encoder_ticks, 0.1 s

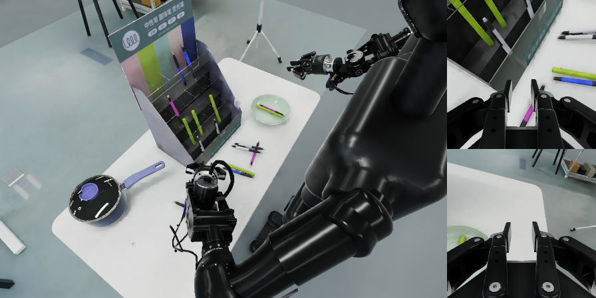R joints -19 -80 60 118 69 10 33, 358 -426 207, 87 -9 -49, 5 -96 27, 30. L joints -35 42 -29 -93 -42 20 14, 394 141 113, 45 -57 -68, -87 -47 -18, 27. Camera 103 451 860, 32 -45 -84, -82 -58 0
1828,1142,2735,3396,2832,2165,2419,30,1653,2530,1723,991,1574,2274,2213,27

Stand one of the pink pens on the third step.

1828,1142,2735,3396,2832,2165,2419,30,1554,2514,1804,1135,1676,2225,2404,27
